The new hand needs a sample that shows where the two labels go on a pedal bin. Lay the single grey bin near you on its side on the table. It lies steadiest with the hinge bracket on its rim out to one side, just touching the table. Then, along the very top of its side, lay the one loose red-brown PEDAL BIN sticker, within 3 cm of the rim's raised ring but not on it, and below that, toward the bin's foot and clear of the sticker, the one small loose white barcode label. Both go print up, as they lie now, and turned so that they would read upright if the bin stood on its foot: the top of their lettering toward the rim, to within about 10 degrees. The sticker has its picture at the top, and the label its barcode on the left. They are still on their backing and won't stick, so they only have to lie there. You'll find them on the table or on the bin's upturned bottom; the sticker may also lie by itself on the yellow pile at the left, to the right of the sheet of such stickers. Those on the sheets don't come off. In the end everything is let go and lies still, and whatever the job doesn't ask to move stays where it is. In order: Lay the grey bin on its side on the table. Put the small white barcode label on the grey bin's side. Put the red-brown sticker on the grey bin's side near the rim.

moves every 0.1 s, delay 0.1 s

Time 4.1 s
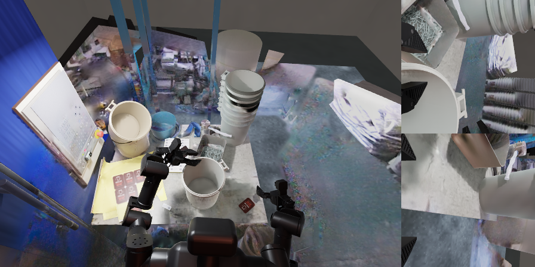C550 R601781387483559579598500522108e589773266 L502750410579553530535500406045e429756325

L499511500
L499509501
L499508501
L499508501
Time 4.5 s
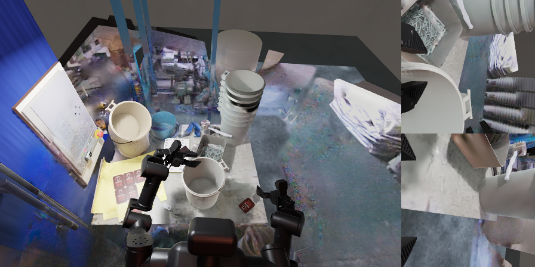C550 R601781387483559579598500522108e589773266 L502753410579553529535500406045e430758324

L499509500
L499508500
L499505500500499500460
L499502501500499500460
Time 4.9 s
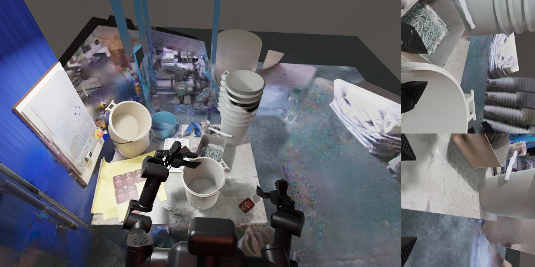C550 R601781387483559579598500522108e589773266 L502756410579553530535500406035e430759323

L499501500500499500465
L499500499500500500484
L499500500500500500485
L499500501500500500485
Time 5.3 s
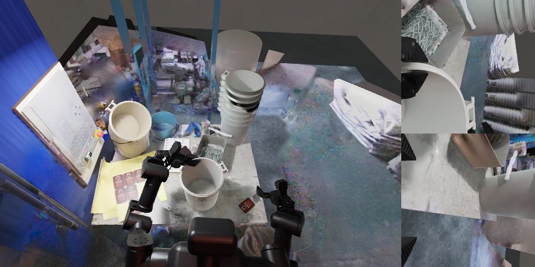C550 R601781387483559579598500522108e589773266 L502756410579553530535500406016e430759322

L499500501500500500485
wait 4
L507488493506504502490
L515475485512508505490
L520466478515511506490
L520465477516512505490
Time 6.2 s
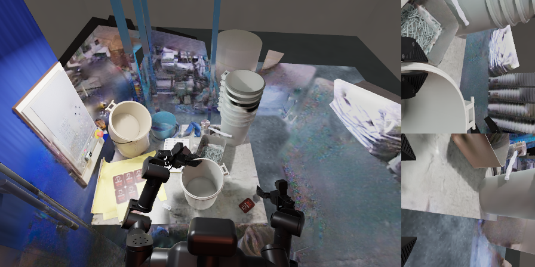C550 R601781387483559579598500522108e589773266 L506749405579554529527513405016e428758323

L519470477515511505490
L519474476515511506490
L519478474516511506490
L518481474516511505490
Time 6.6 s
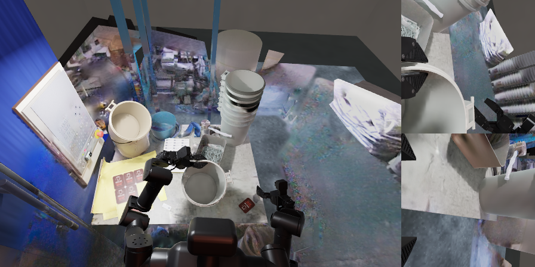C550 R601781387483559579598500522108e589773266 L513739396579554529510535407016e426755325

L517485474515511505490
L516487474515511506490
L515490474515511506490
L515492475515511505490
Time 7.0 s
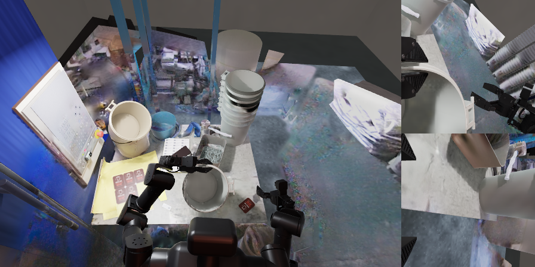C550 R601781387483559579598500522108e589773266 L519735387579554528495551414016e424754325

L514495476515510505490
L513497476515510505490
L512501476515511505490
L511504477515511505490
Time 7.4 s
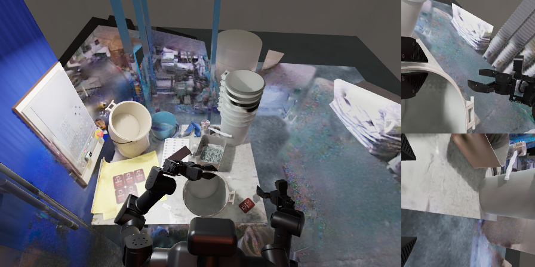C550 R601781387483559579598500522108e589773266 L524734378579555527478567429016e422754324

L510507478515510506490
L510509479515510506490
L509511479514511505490
L508513480514511505490
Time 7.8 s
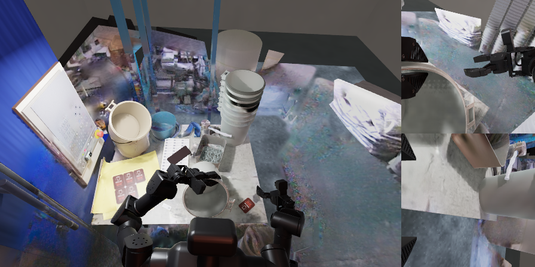C550 R601781387483559579598500522108e589773266 L527737369578556527462577449016e418753323

L506516481515510505490
L506518481515510505490
L504521481514511505490
L504522482514511505490
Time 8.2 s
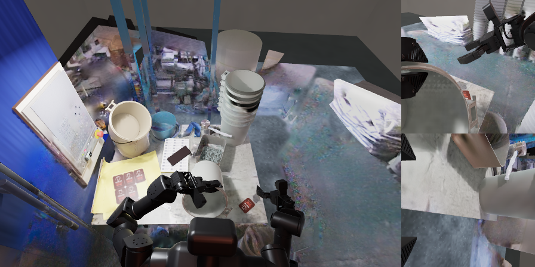C550 R601781387483559579598500522108e589773266 L529745362578557527450582472015e414753320

L502526484514510505490
L502527483514511505490
L501517488508507503490
L500515491506505502490
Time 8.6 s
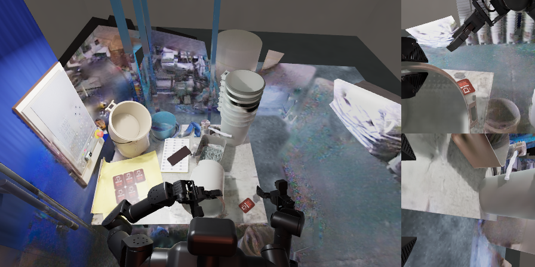C550 R601781387483559579598500522108e589773266 L530755356577557526441581497015e409752316

L500517492507505502490
L500518491506505502490
L500514493504504502490
L500512494503503502490
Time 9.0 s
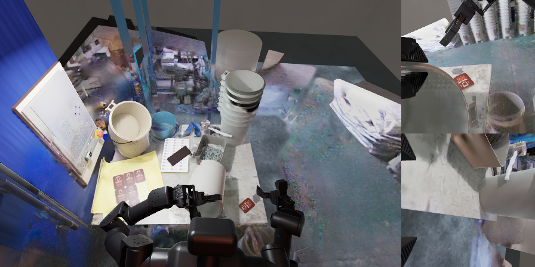C550 R601781387483559579598500522108e589773266 L530761354578557527439579508015e406752314

L500512495503503501490
L499511495502502501490
L499510496502502501490
L499509495502502501490
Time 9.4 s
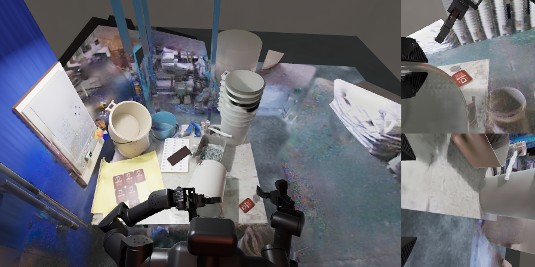C550 R601781387483559579598500522108e589773266 L529765353578557527438577514015e405752313

L499509496501502501490
L500509496502502502490
L500507497
L500503497
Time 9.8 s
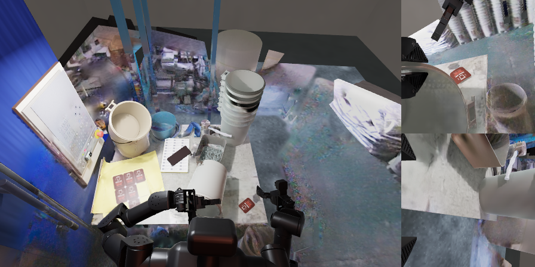C550 R601781387483559579598500522108e589773266 L529767352577557527438576518015e405752312

L500503497
L500503498
L500503498
L500503497
L500503498
L500503498
L500503498
L500503498
L500502498499500500525
L500502498499500500525
L500502498499500500522
